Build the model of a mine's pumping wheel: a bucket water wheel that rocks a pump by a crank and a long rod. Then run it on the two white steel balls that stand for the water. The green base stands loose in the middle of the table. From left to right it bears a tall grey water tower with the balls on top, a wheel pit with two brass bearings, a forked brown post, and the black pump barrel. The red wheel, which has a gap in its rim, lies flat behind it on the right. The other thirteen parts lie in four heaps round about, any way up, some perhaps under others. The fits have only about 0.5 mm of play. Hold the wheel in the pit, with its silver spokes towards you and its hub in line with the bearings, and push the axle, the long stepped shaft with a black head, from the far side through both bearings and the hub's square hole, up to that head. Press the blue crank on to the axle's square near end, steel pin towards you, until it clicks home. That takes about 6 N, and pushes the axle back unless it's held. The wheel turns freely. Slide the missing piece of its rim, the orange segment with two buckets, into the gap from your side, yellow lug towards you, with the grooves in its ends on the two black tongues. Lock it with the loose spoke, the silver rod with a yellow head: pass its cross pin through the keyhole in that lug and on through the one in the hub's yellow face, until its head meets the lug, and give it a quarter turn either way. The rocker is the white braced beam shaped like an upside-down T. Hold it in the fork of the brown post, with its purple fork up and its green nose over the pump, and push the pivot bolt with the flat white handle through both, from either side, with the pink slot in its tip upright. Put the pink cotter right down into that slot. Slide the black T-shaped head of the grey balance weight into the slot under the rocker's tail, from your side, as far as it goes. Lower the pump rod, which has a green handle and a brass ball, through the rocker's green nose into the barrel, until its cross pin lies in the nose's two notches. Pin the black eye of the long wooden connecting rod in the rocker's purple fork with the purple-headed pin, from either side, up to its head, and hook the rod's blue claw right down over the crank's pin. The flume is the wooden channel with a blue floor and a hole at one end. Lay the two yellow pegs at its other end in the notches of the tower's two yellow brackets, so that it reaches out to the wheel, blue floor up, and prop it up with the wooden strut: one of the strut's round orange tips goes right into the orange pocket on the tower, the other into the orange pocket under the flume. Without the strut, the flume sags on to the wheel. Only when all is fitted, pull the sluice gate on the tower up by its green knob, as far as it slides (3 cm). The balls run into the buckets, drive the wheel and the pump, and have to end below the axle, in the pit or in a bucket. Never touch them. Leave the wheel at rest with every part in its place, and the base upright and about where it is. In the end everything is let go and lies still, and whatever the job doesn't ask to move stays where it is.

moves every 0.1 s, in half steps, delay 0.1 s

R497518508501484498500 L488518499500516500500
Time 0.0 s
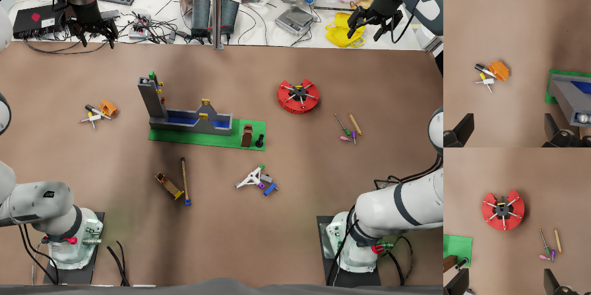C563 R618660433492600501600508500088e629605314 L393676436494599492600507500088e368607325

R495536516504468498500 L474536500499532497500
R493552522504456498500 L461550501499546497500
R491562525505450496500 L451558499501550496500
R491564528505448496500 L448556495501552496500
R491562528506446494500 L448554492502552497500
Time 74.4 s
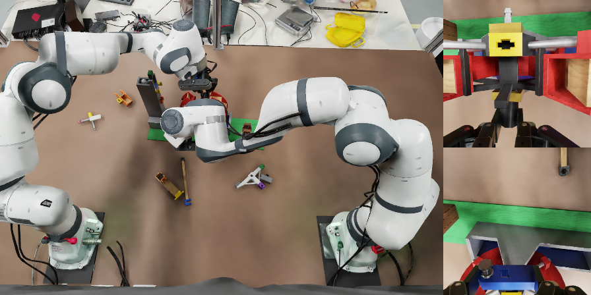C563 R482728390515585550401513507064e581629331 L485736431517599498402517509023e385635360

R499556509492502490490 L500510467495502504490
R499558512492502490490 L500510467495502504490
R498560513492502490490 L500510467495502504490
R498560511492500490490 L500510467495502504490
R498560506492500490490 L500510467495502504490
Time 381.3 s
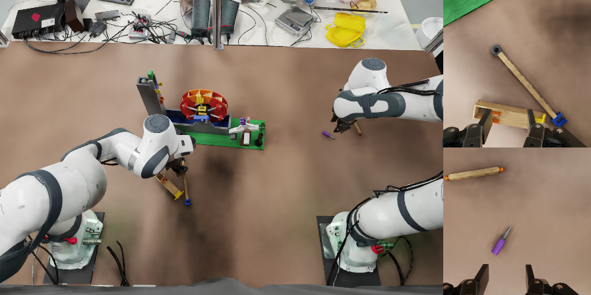C563 R623742398506600496502496400047e631604307 L456748347500600499588499452048e396614270

R501540534503558492500 L534496513504442501500
R498540535503558492500 L534496513504442501500
R500544533503556492500 L534496513504442501500
R500546533503554492500 L534496513504442501500
R503562528502540494500 L533498515506446502500
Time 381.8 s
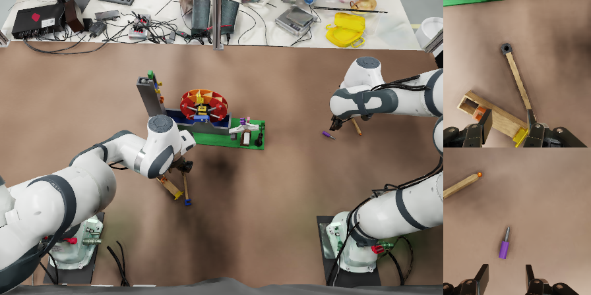C563 R622745401508600496468498405047e629604312 L459750347501600498599499486048e401617269

R505572522501528496500 L532498514506452502500
R507576519501518496500 L532496514506460502500e525524483
R506564516499512497500 L528492512504472501500e518516488
R505550515499508497500 L527498510503482499500
R503536514499506497500 L528502509504488498500
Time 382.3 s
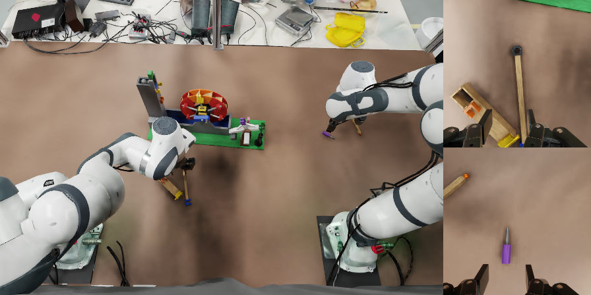C563 R623752403509599495455499411047e627606318 L461752348500600499600500510048e405620267

R500528514 L528506509504490498500
R501524513 L527506510504490498500
R499524512 L529504514506492499500
R501524510 L529504514507492497500
R502520508 L531504515507492497500
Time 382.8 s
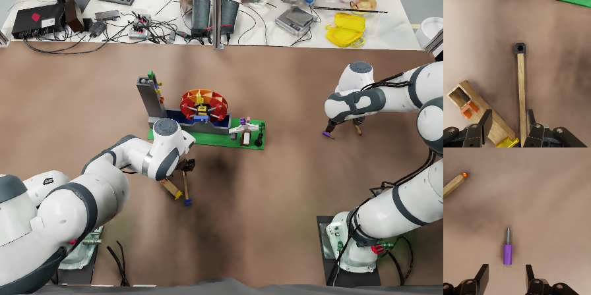C563 R623753403509599495453500412047e626607321 L460756348499600497599501513048e407621268

R501514506 L532498514508494498500
R502504504 L531492515508494498500
L532486514508496498500
R501492498 L532484514508496496500
R499492497 L532484514508496496500
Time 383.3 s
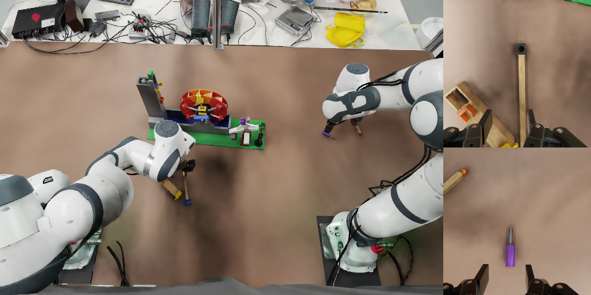C563 R623756405510599494453500412047e625608324 L460758348499600498599501515048e409622268

R499494494 L530484513507496497500
R499494494 L527486510507496497500
R499494494 L517490507
R499494494 L507496504
R499494494
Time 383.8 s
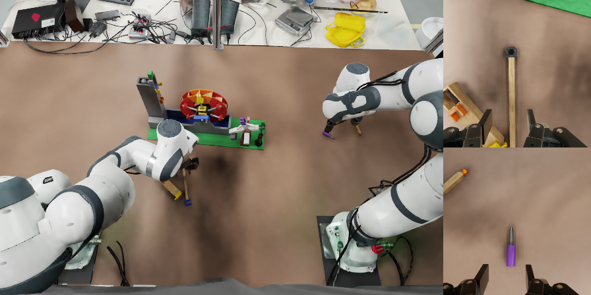C563 R623756405510599494453500412047e625608324 L464756349501600500599499517048e409623267

R499494494
R499494494 L498500496
R499494494 L498500496
R500496493 L498500496
R500498493 L497500498
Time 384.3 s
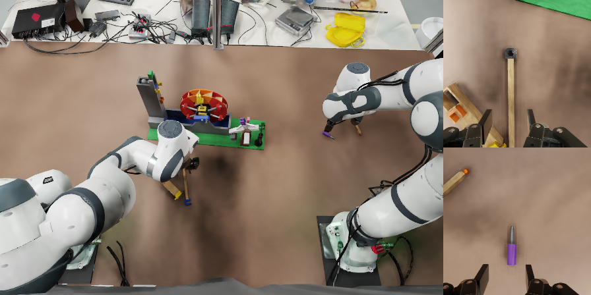C563 R623756405510599495453500412047e625608324 L465756350501600501599499517048e410623267

R500500493 L496500499
R501500496 L496500499
L496500499
L496500499
hold
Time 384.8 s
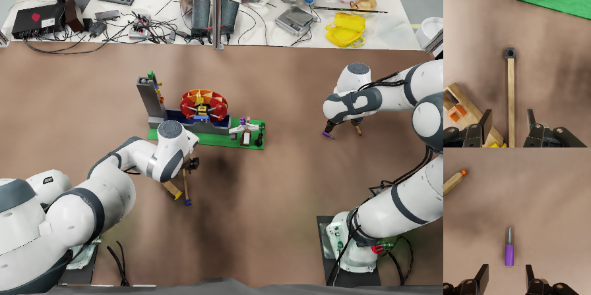C563 R623756404510599495452500412047e625608323 L464756350500600501599499517048e410623267

hold
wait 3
R502512501 L501510498
R503524499 L500522500
R504536501 L500534500
R504548501 L502544501496502499500
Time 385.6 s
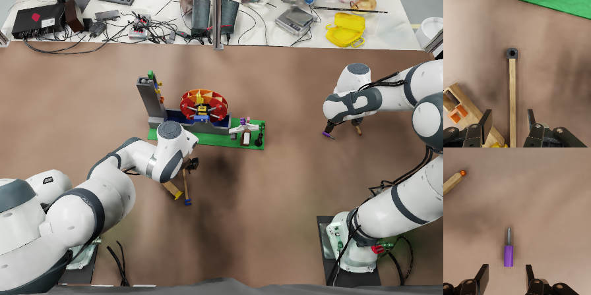C563 R623756404510599494452500412047e625608323 L464757349500600502599499517048e410624267

R507556504 L502550504
R506562509 L503548509
R507556512 L508536510
R507552512 L512530510
R507546512 L517526511
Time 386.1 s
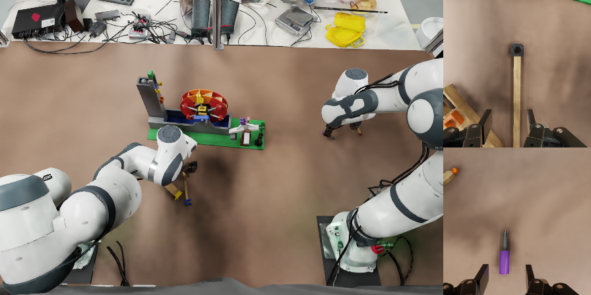C563 R623761402510599494453499412047e624609326 L462764348500600500598500518048e413625269

R506544513 L518526509
R506542513 L517526511
R506544513 L517528511
R506544513 L517528511
R506540513 L517524511
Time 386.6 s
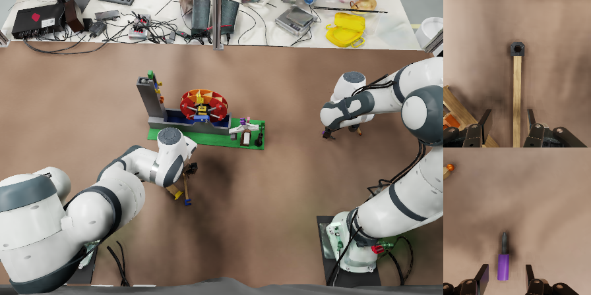C563 R624765402510599494453500412047e623610329 L462767348500600500598500518048e415626270

R504534512 L517518511
R503530514 L517512511
R502526516 L519510510
R502524516 L518508509
R502524516 L516508508
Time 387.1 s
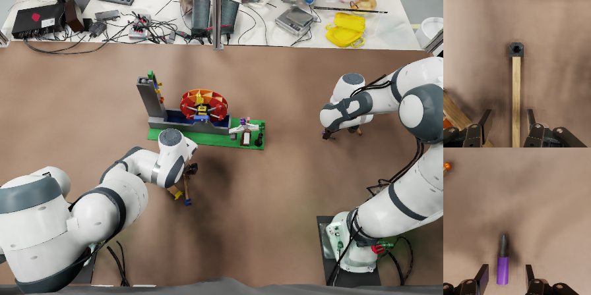C563 R624766402511599494453500412047e622611331 L463769349500600500598500517048e417628270

R503522514 L510506507
R502518511 L505504503
R502510508
R499504504
R499496502 L499498494
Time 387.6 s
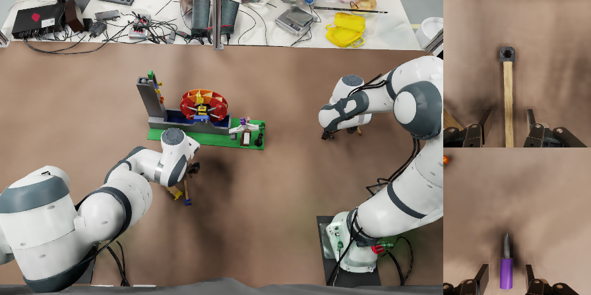C563 R625770403510599494452500412047e622613334 L464770350501600501599499516048e419629270

R498494499 L499498494
R499492497 L499498494
R499494497 L499496497
R499494497 L499496497
R499494497 L499496497
R499494497 L499496497
R499494497 L501496498
R499494497 L501496498
R499494497 L501496498
R499494497 L499496497
R499494497
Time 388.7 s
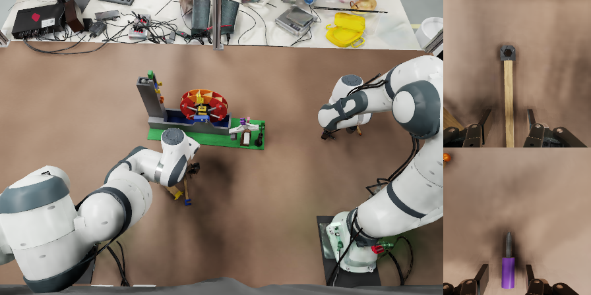C563 R624770404510599495453500412047e622613335 L464770350500600500599500516048e419630270

R499494497
R499494497
R501496496
R500498493
R500500493
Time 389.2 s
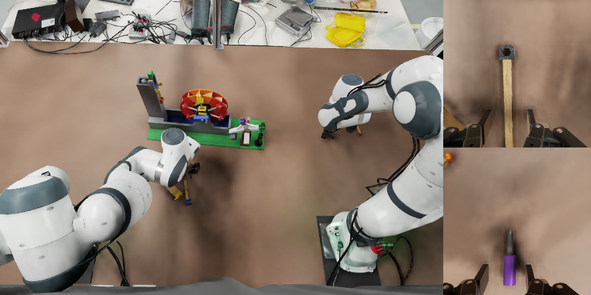C563 R624769405510599495453500412047e622613334 L465770350501600500599499516048e419629270

R501500491
R502500494
hold
hold
hold
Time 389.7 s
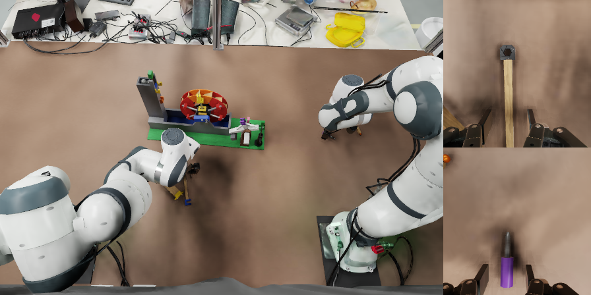C563 R624769404510599495453500412047e622613334 L464770350500600500599500516048e419629270

hold
hold
hold
hold
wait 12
R499500502500500500460 L501500503502500501460
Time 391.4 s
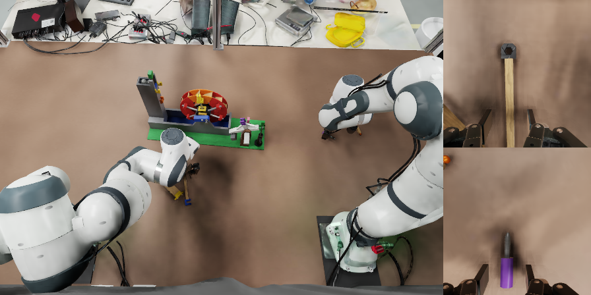C563 R624769403510599495453500412047e622613334 L464770349501600499599499516048e418629270

R499500502500500500460 L501500503502500501460
R499500502500500500460 L501500503502500501460
R499500502500500500470 L501500503502500501470
R499500502500500500486 L501500503502500501485
R499500502500500500486 L501500503502500501491
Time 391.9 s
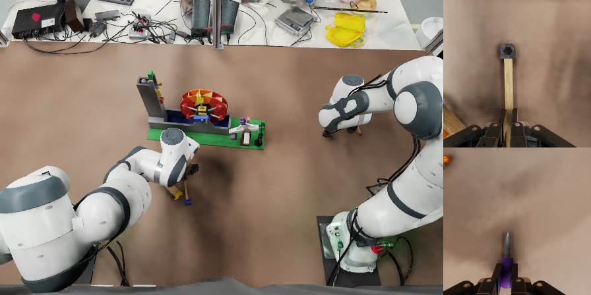C563 R624769403510599495453500412014e622613334 L464770349501600500599499516010e418629270

R499500502500500500486 L501500503502500501491
L499500502500500500491
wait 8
R500486500 L499488502
R500472500 L499474502
R500450500 L500452500
R498432499 L500436493
R494412498502502501490 L501416484
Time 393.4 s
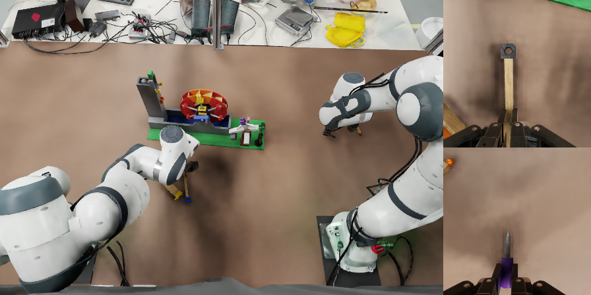C563 R624766404509599494452499412014e623611331 L464766352501600502599499517010e416628269

R489398498501502503490 L500406478494502501491
R457390500499512512490 L505388474494506501491
R425386505498522521490 L510376473494508501491
R391390509497532529490 L518362473494512501491
R374396513495536533490 L523354477496514502491
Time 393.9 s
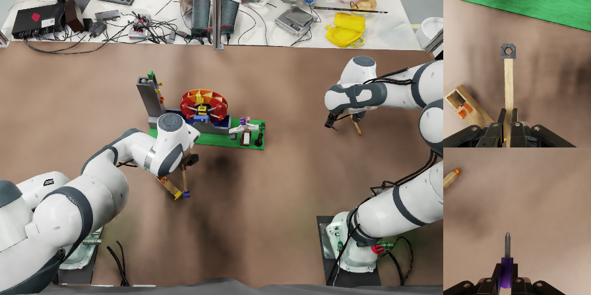C563 R618747404501600492446494416014e626606318 L465746351500600502599500514010e406621265

R386416513493534529490 L522394481497510501491
R400434513492534523490 L518436488497506501491
R412448514491532521490 L510474492
R440470511492526512490 L503492495
R439474512491526513490 L502494497
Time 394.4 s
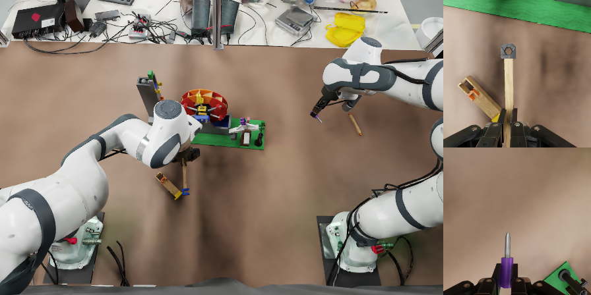C563 R597731406480597490435479427014e627604311 L468731349501600501600499510010e397618262

R432472513490528515490 L502492497
R422468516488530518490 L504492498
R414468518485532519490 L506492499
R411472518482532519490 L503494502
R416480521483532518490 L502498504
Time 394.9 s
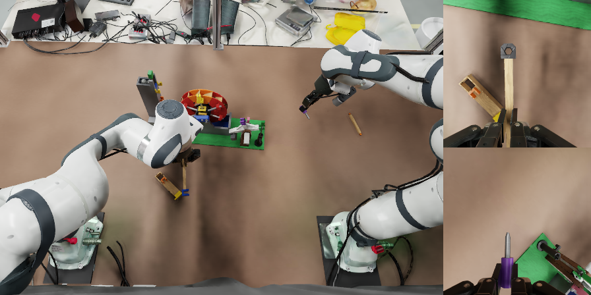C563 R583723407465593487429465438014e626604311 L468731348500600500600500509010e397618262

R415490523482532517490 L499500504
R411498525479532517490 L497500505
R417508527477530516490 L498500503
R414516529476530515490
R411520533473530516490
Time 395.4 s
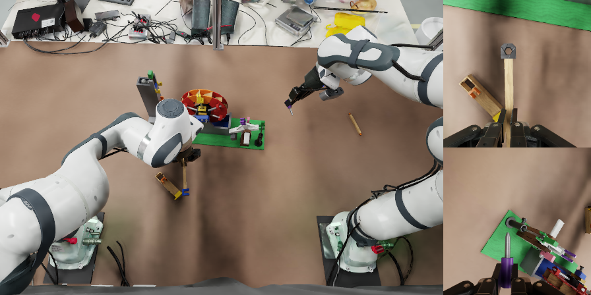C563 R566716407449585486428449454014e625605313 L468730348500600500600500509010e397618262

R417524531474528514490
R414530532473528516490
R411534533473528516490
R420536531472526513490
R417542531470526513490
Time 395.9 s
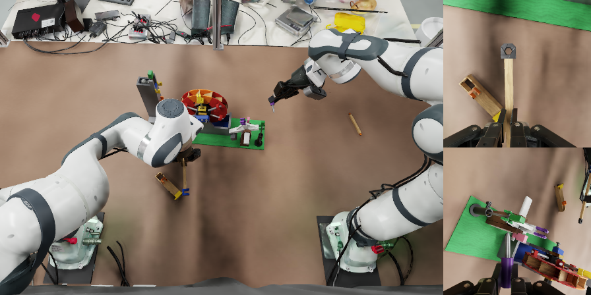C563 R549715410435574484431433471014e621607320 L468730348500600500600500509010e397618263

R414548532468526515490
R422550530470524513490
R427556531471522512490
R434556528473520508490
R442554526474518507490
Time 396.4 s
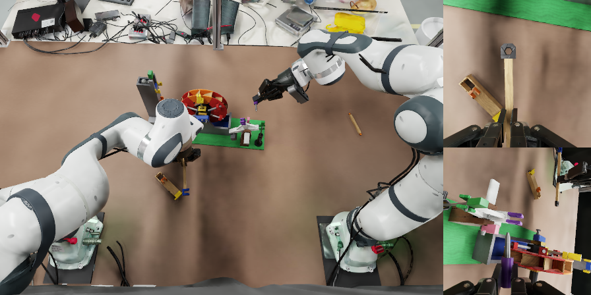C563 R534717412423562482439421489014e616611328 L468730348500600500600500509010e397618263

R459550523479514503490
R468548515481512500490
R475546510484512499490
R478544505484512499490
R482544502484510499490
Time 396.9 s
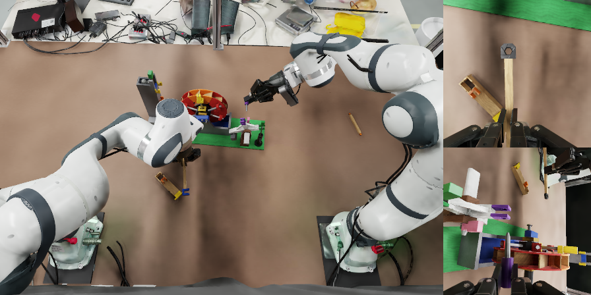C563 R526720413419555481444417497014e613614333 L468730348500600500600500509010e397618262

R488544499486510496490
R494546494489508495490
R498544492490508493490
R502544487491508492490
R504544491491506492490
